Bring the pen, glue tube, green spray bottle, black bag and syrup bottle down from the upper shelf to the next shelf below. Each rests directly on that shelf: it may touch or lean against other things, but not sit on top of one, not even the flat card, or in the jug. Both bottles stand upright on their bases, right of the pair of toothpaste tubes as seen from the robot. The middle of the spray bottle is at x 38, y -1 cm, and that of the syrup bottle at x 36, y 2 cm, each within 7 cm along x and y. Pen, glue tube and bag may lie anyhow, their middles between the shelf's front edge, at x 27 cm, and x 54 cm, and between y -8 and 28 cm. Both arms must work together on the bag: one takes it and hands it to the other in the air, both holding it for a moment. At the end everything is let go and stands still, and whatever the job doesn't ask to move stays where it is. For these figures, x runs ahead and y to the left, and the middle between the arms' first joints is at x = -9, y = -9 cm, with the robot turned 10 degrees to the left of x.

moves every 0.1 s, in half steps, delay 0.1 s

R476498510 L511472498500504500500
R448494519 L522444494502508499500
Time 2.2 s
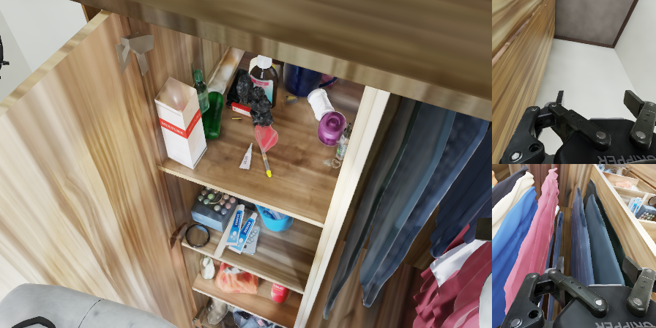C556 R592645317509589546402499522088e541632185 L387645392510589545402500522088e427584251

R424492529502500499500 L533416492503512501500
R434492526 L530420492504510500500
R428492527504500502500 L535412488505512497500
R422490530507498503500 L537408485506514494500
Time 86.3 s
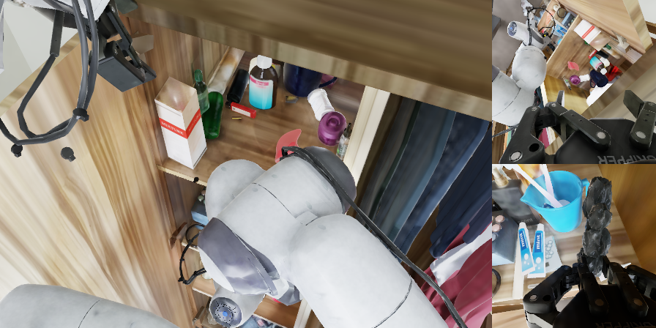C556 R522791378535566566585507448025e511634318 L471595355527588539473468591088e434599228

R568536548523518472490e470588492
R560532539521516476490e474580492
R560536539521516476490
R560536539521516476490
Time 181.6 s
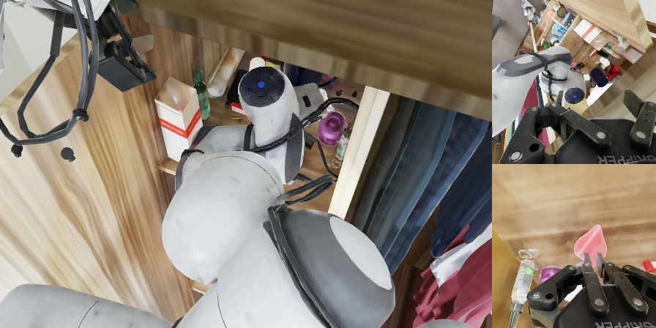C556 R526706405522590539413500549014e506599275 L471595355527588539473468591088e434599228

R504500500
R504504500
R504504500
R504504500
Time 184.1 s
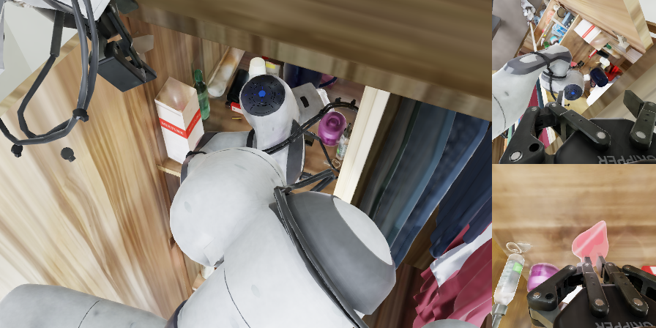C556 R526708409520587544408502539014e507599280 L471595355527588539473468591088e434599228

R464502505492470507500
R464504505494470506500
R462504506494470506500
R463506508496470505500
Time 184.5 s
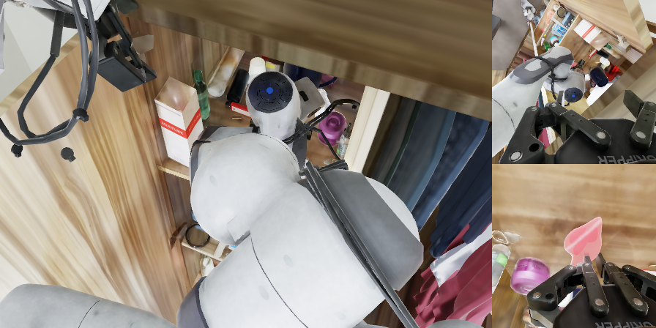C556 R522709412513588545403502524014e512595284 L471595355527588539473468591088e434599228

R465506507496472505500
R467506508496474505500
R470502501496478505500e526486517
R465504504496474505500
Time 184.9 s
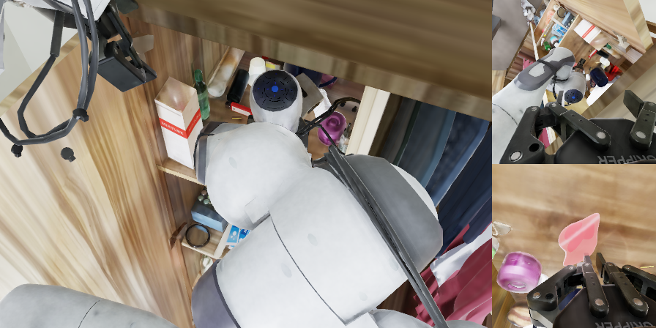C556 R521709413510588546402502518014e515594287 L471595355527588539473468591088e434599228

R461502505496470505500e534484522
R459504506494470506500e536484525
R469508502494476506500
R475508501496484505500
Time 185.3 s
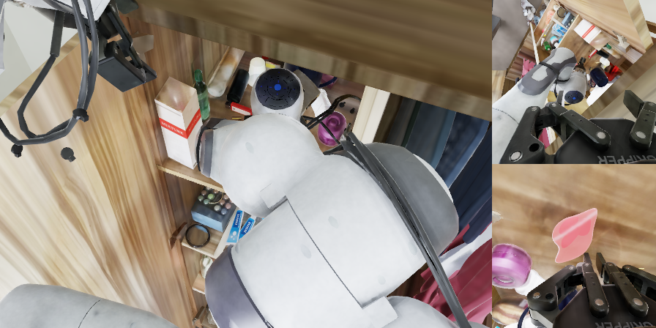C556 R518709414505588547400502507014e519592289 L471595355527588539473468591088e434599228

R477508500496486505500
R480508498498490504500
R482508497498494504500
R485508498498496504500
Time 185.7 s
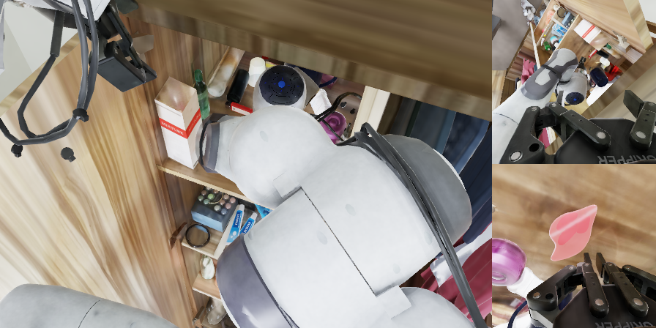C556 R517709415502589546400502502014e521592291 L471595355527588539473468591088e434599228

R485508498498496504500
R485510498498496504500
R486510497498496504500
R500500500500500500500
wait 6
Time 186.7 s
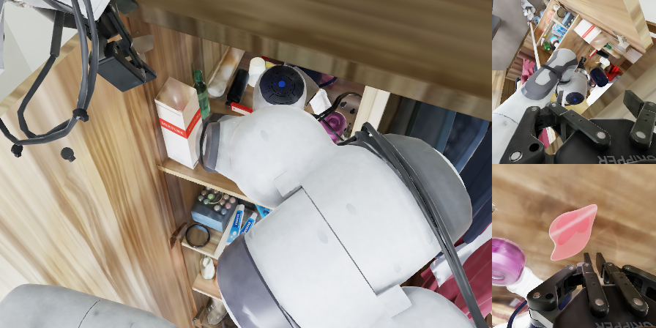C556 R517709415502589546400502502014e521592291 L471595355527588539473468591088e434599228

hold
hold
hold
hold
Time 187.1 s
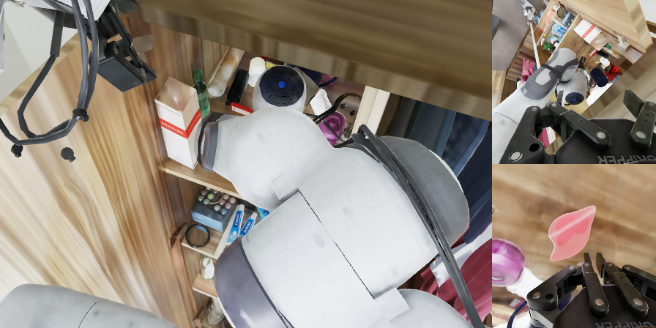C556 R516709415502589546400502502014e520592290 L471595355527588539473468591088e434599228

hold
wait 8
R498492501
R498484501
R496476500
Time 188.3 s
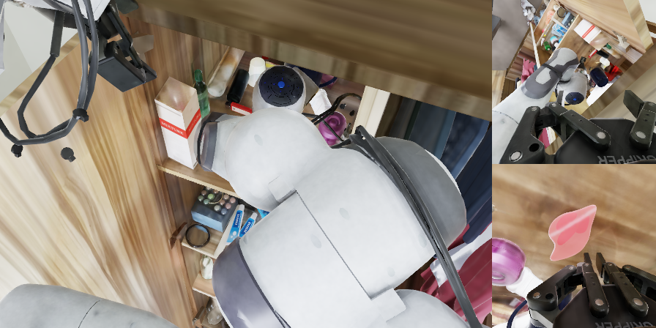C556 R517708415503589546400502502014e520592290 L471595355527588539473468591088e434599228

R493470497
R493468492
R494470490498504501500
R504480479489518504515
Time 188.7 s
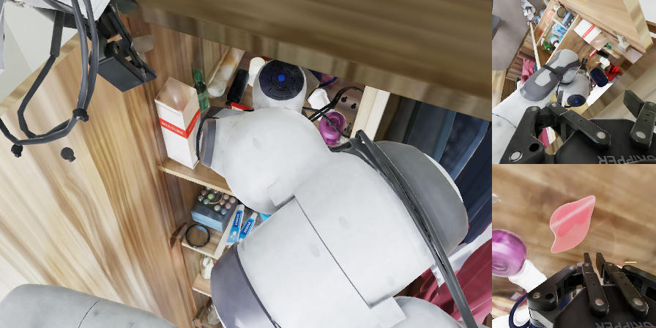C556 R516705416503588547400502501014e519591288 L471595355527588539473468591088e434599228

R516490472482530506515
R525496469478540506528
R534500471477544504517
R539506472476548503526
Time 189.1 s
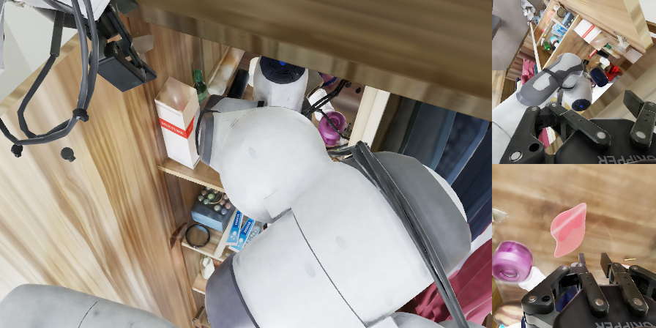C556 R518703412503593537402496517040e518591285 L471595355527588539473468591088e434599228

R542508473475548501515
R545508471475548501526
R545508471476548498515
R541508475480540498517
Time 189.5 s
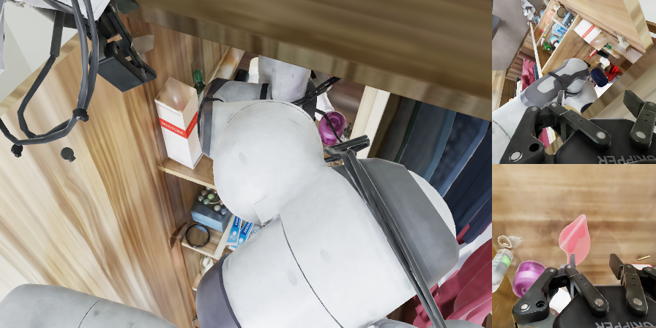C556 R521703409505597525407495537061e516592285 L471595355527588539473468591088e434599228

R537510480485530495506
R531514486490520494500
R529518490493512492500
R526520494495508491500
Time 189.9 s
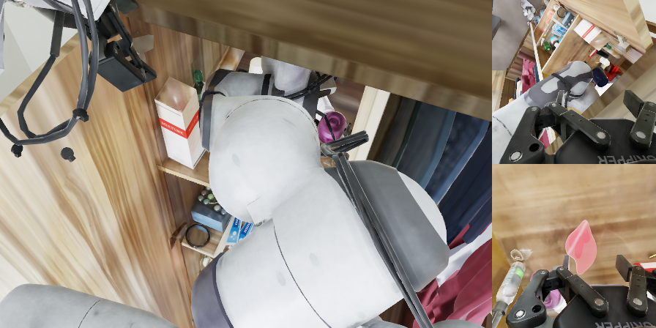C556 R523704407506598519413496549072e515594285 L471595355527588539473468591088e434599228

R524522493496506493500
R522526494496506493500
R520528495497506495500
R520528498497508495500
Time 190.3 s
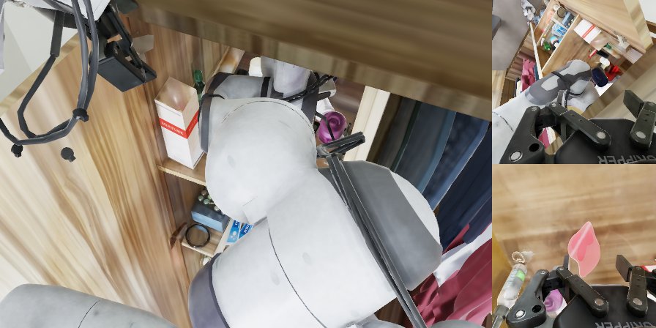C556 R523706406507598518413498549072e514595286 L471595355527588539473468591088e434599228

R518528499498508497500
R517524501498506497500
R517518501501506497500
R515512502501506497500
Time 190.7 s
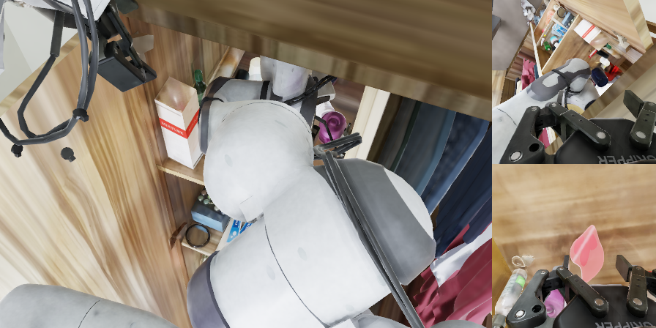C556 R524709405508598516413499549072e514595287 L471595355527588539473468591088e434599228

R514510501501506497500
R512508500499506498500
R512508500499506498500
R512508500
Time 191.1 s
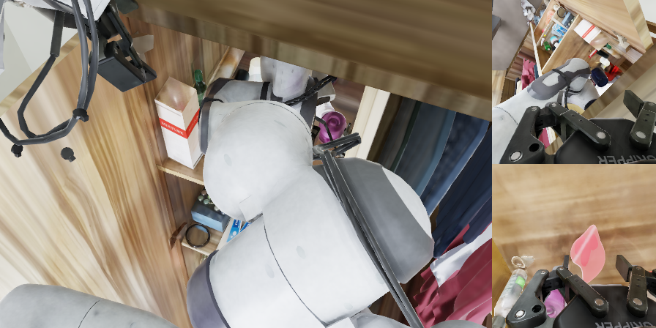C556 R524709406509598516413499550072e514596288 L471595355527588539473468591088e434599228

R510504501501504497460
R507502500501502497460
R503500498501500497460
R502500496499500498460
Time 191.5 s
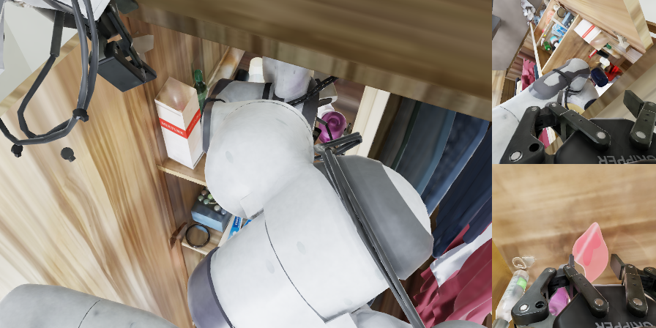C556 R526709407509598517414499552043e514596288 L471595355527588539473468591088e434599228

R503500489497500499460
R503500486497498499468
R502500485497498499479
R502502485497498499493
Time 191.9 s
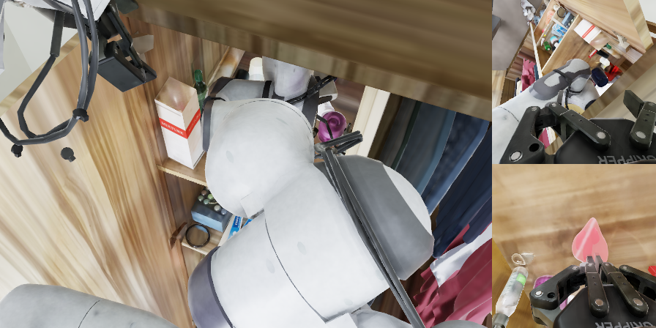C556 R526709407509598518415499552004e514596288 L471595355527588539473468591088e434599228

R502500485
R502500485
R502500485
R502500485
R502500485
R501500486
R500500488
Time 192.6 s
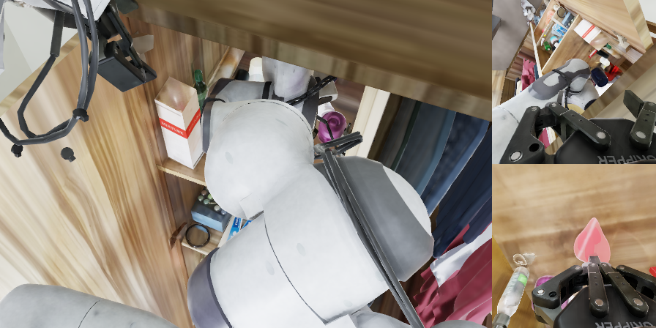C556 R526709407510598517414499552001e514596288 L471595355527588539473468591088e434599228

R499492491
R499484491
R500484493
R498486497
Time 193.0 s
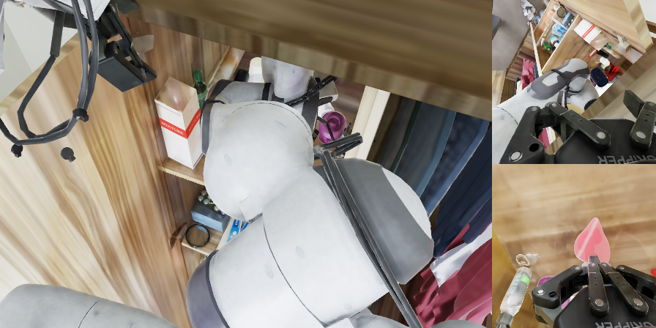C556 R526709406511598517414501551001e513596287 L471595355527588539473468591088e434599228

R495488499
R495488499
R495488499
R493488500
R493490500
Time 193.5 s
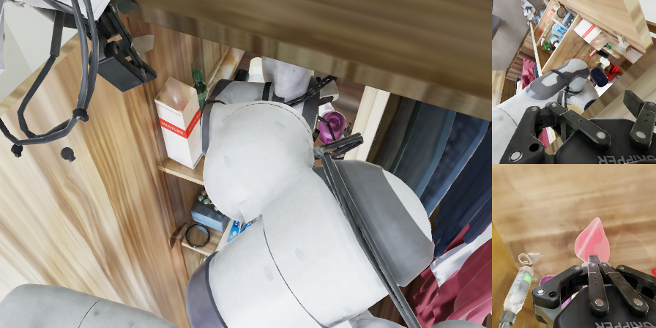C556 R527708405511598517414501551001e514595287 L471595355527588539473468591088e434599228

R493492500
R496494500
R497496499
hold
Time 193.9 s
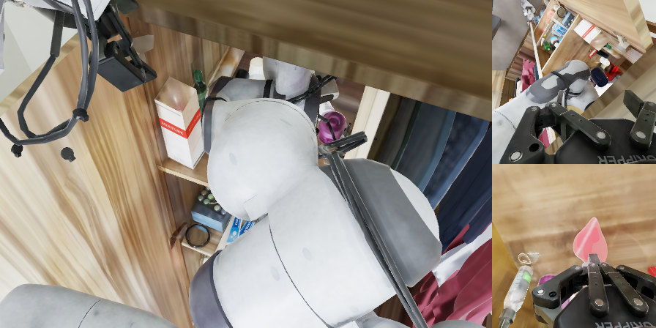C556 R526707405509598517414500551001e515594287 L471595355527588539473468591088e434599228

hold
hold
hold
hold
R503494498499516498514
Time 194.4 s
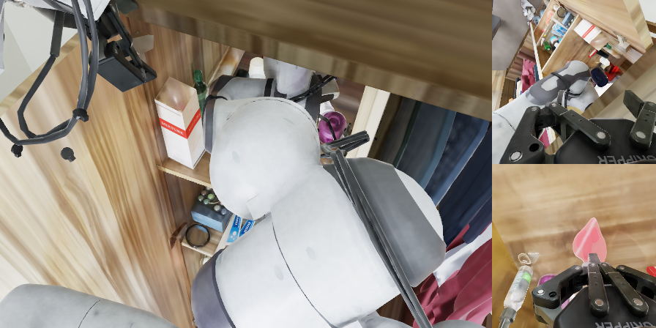C556 R526707405509598516414499551001e515594286 L471595355527588539473468591088e434599228

R505484497500532500506
R508480493500544500510
R510480497500548500500
R511488498501548497507
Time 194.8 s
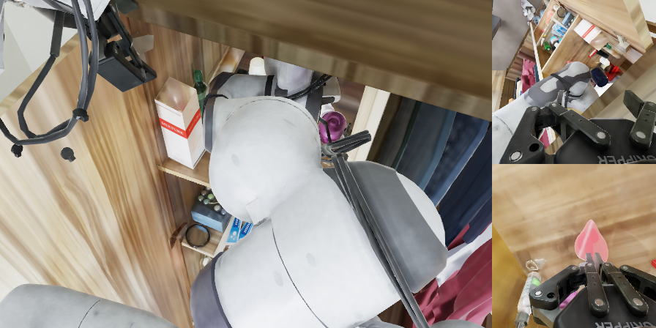C556 R526705403509599513426498567010e515594285 L471595355527588539473468591088e434599228

R514494501500550496505
R515500502501550495508
R515502505500550493500
R514502508500550493507
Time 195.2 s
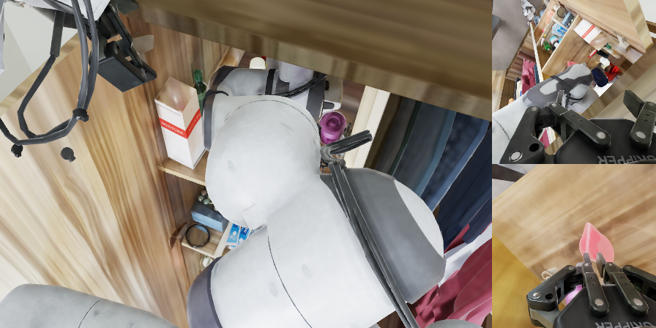C556 R528704400510599508446499584018e513594284 L471595355527588539473468591088e434599228

R512504509501550495500
R512504509503550493507
R510504508502550496500
R507506508503550498507
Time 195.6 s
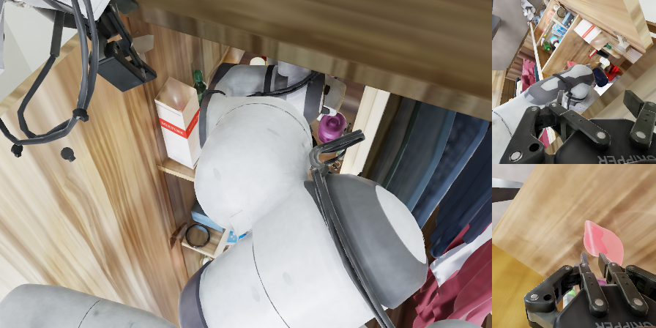C556 R530703399513599504467501594024e511596284 L471595355527588539473468591088e434599228

R503506510504552500500
R503508510504552500507
R503508510504552500500
R503510510504550500507
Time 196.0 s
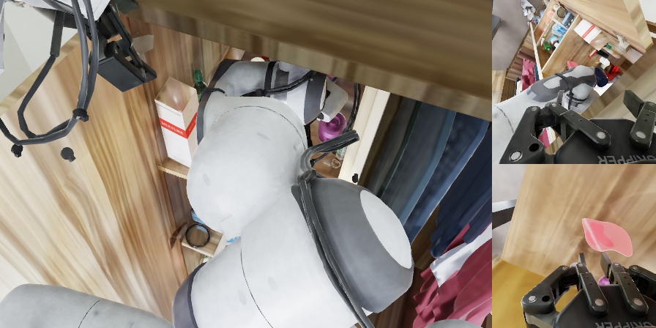C556 R532704396514599499497501600032e509598284 L471595355527588539473468591088e434599228

R503510510503550501500
R504512511503550501507
R504512511503552501500
R505514513503552501507
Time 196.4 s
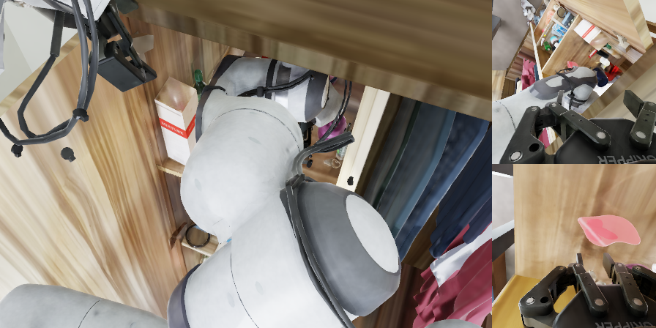C556 R533704394512599495523502597039e507600285 L471595355527588539473468591088e434599228

R508518514503552501500
R507522516503542501506
R506526518504534500500
R503524521504524500500
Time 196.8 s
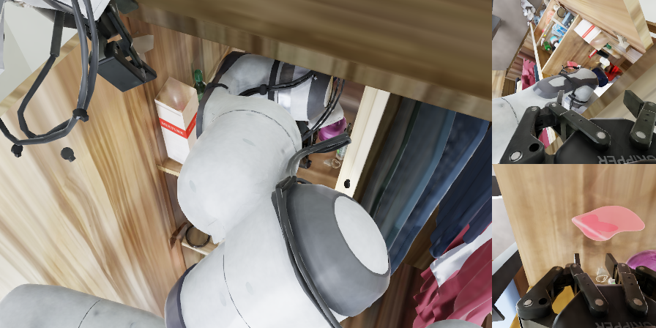C556 R535705393511599492545502589045e506602285 L471595355527588539473468591088e434599228

R501526521504514500500
R499528522503506501500
R497526523
R496524521
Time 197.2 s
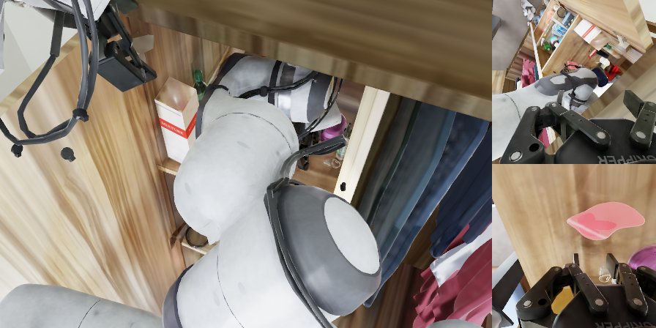C556 R535707393511599492550502587046e505603286 L471595355527588539473468591088e434599228

R497522523
R495518524
R495518524
R495518524
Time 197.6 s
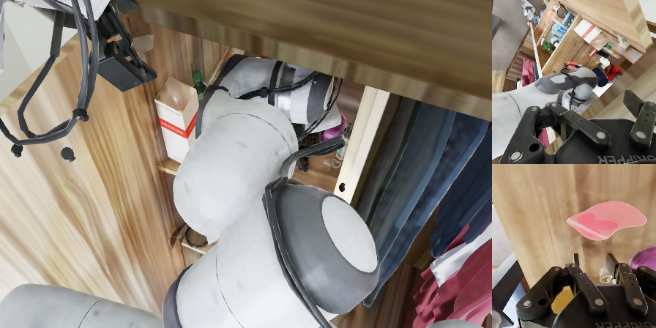C556 R535707393510599492550502586046e505605287 L471595355527588539473468591088e434599228

R498516520
R500512516
R501508509
R500502504
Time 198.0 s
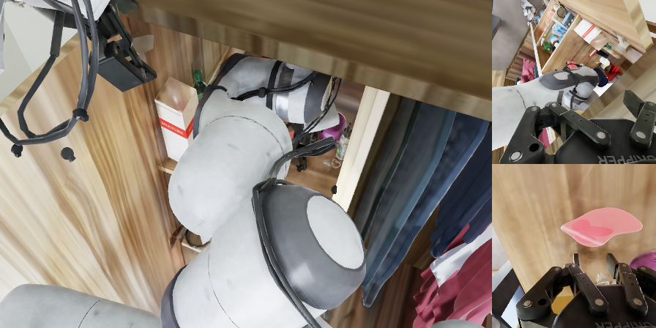C556 R535710396511599493551501586046e503607288 L471595355527588539473468591088e434599228

hold
R500498496
R501498495
R501498495
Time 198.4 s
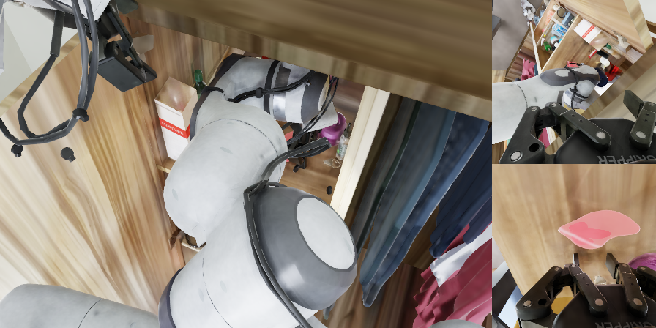C556 R535710396511599493550500587046e502609288 L471595355527588539473468591088e434599228

R501498495
R501498495
R501498495
R500498493
R499498494
R499498494
R497498495
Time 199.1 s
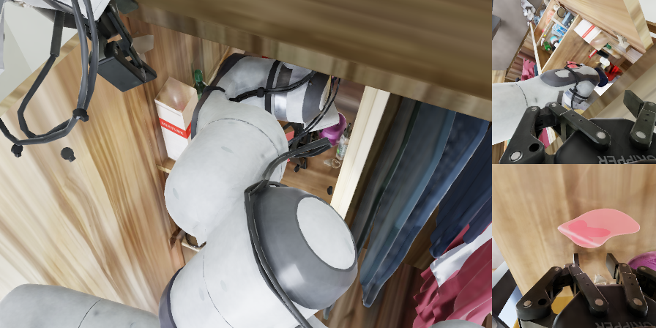C556 R535710396511599493550501586046e502608288 L471595355527588539473468591088e434599228

R495498496
R495498496
R495498496
R492498498
R490500499
R483502503
R478504506
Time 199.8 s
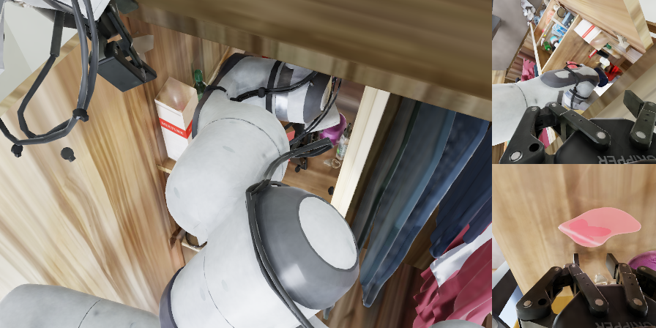C556 R535709396510599493550501586046e503608288 L471595355527588539473468591088e434599228

R473504509
R468506512
R467506519500494500500
R469506526500490500500
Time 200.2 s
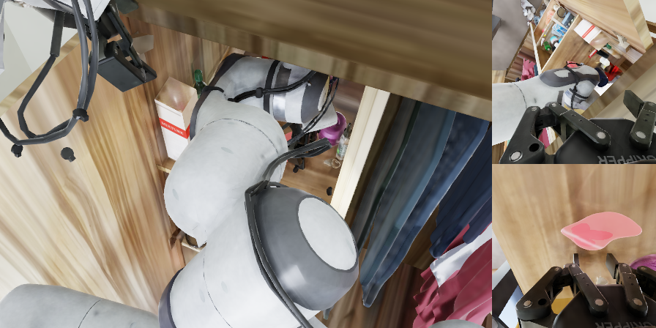C556 R533710396510599493549501587046e503608288 L471595355527588539473468591088e434599228

R473508532500484500500
R478508537499480498500
R483510542501476497500
R486510543501476497500
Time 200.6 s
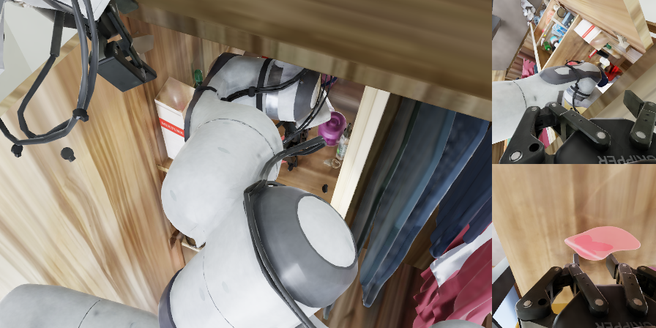C556 R529710398510599494543501590046e503609289 L471595355527588539473468591088e434599228

R487512545501476497500
R489512544500476496500
R487514545500476496500
R487510545501474495500
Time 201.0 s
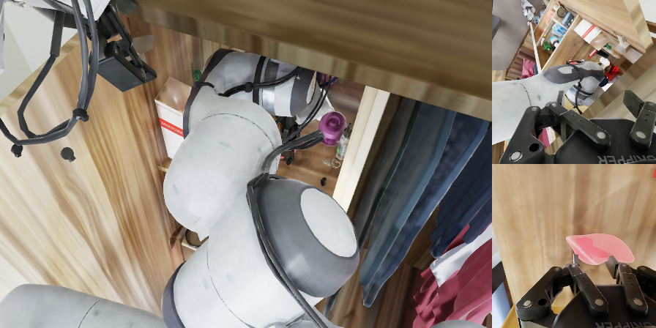C556 R527710402509599495532502595046e503609291 L471595355527588539473468591088e434599228

R486506543500474493500
R486508543500474493500
R488510542500476493500
R491512540502476492500
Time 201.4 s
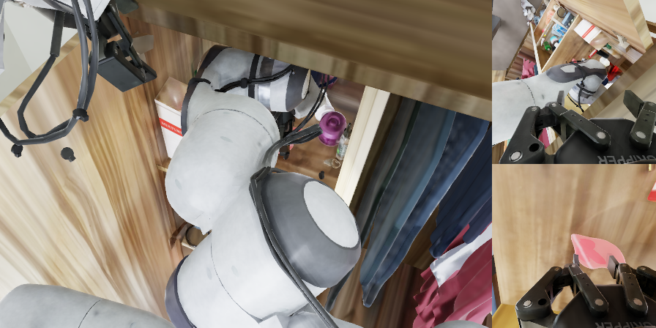C556 R523710406508600497519502598046e504610293 L471595355527588539473468591088e434599228

R497508534501482490500
R498510532501484490500
R498510532501484490500
R500514531501486490500
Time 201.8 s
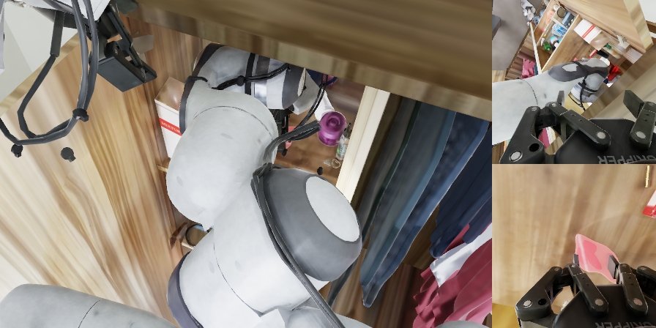C556 R521710408508600498511501599046e504610294 L471595355527588539473468591088e434599228

R501516530501486490500
R500512528501486490500
R502512527501488490500
R502512527500490488500
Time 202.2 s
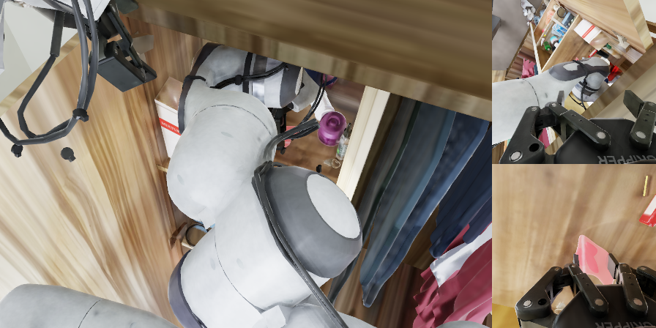C556 R520710409508600499506501600046e505610295 L471595355527588539473468591088e434599228

R503512524500492488500
R506514522500494488500
R508514521500496488500
R510512520500496488500
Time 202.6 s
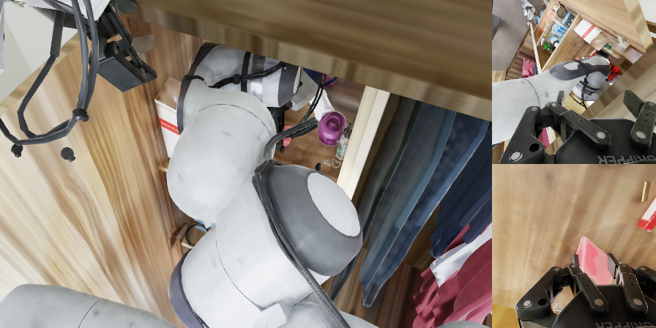C556 R519710410508600499504501600046e505610295 L471595355527588539473468591088e434599228

R510512520500496488500
R510510520500496488500
R500500500500500500500
R500500500
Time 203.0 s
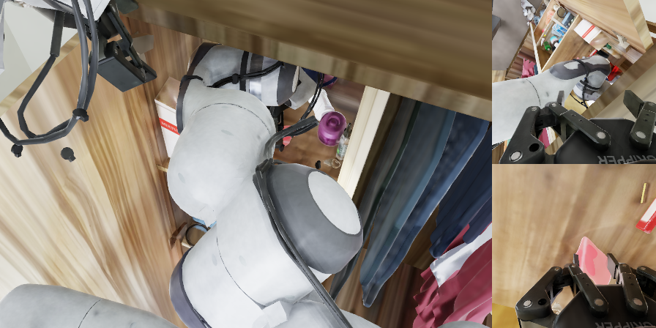C556 R519710410509600499502501600046e505610296 L471595355527588539473468591088e434599228

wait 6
R497498495
R494496490
R494494490
R490496487
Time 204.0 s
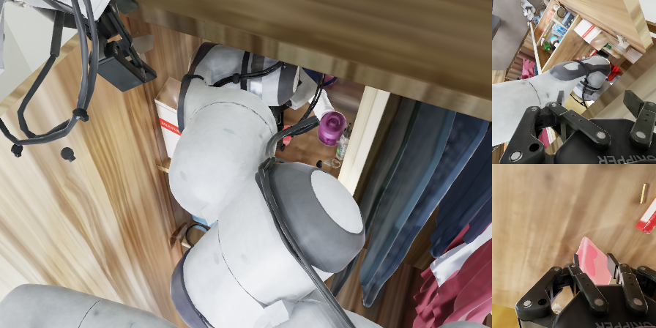C556 R519710410508600499503501600046e505610296 L471595355527588539473468591088e434599228

R488496484
R489496486
R492496486
R496496489
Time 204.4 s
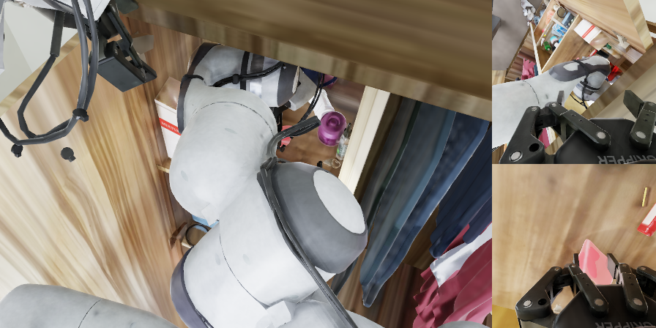C556 R518710409507600499502501600046e505609295 L471595355527588539473468591088e434599228

R497496490
R497496490
R497496490
R498496492
R500496493
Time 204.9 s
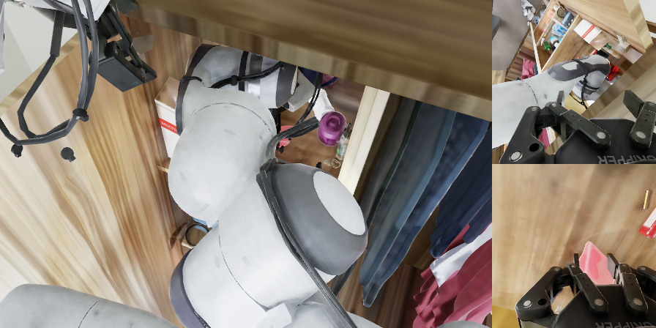C556 R517710408507600499503501600046e505609294 L471595355527588539473468591088e434599228

R503496498
R504496500
R507496503
R505496504
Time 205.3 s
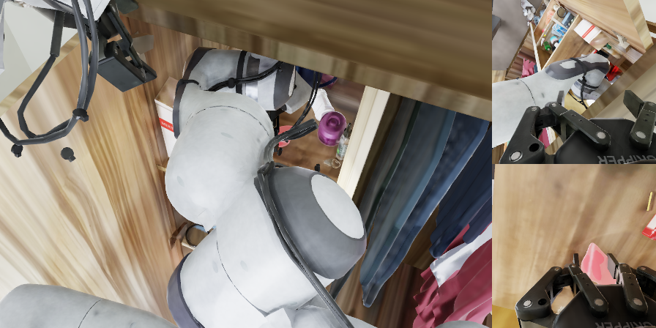C556 R517710408508600498503501600046e505609294 L471595355527588539473468591088e434599228

R503496505
R500496504
R499496503
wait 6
R498500501500498500460
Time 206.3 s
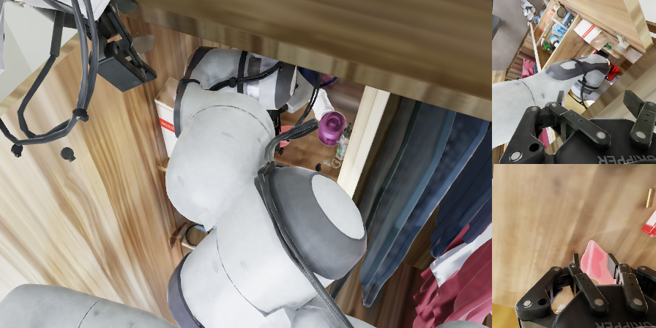C556 R517709408508600499503501600046e505609293 L471595355527588539473468591088e434599228

R498500501500498500460
R500500500500498500460
R500500500500498500470
R501500502500498500484
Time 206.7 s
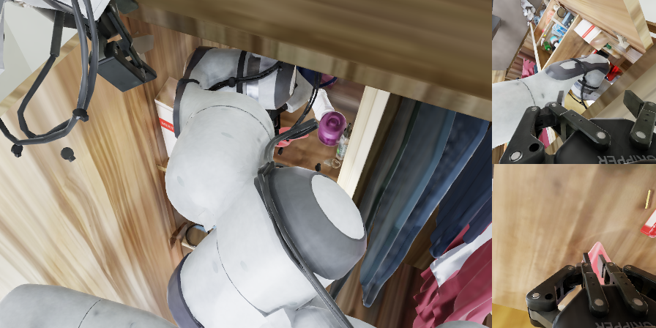C556 R517709408509600499503501600014e505609293 L471595355527588539473468591088e434599228

R501500502500498500486
R501500502500498500487
R500500500500500500488
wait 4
R500494500
R500488500
R500488500
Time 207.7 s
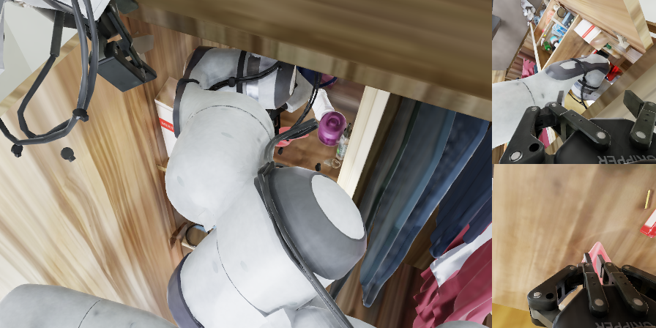C556 R517709408509600499503501600013e505609293 L471595355527588539473468591088e434599228

R499490498
R498494497
R499498494
R500498496
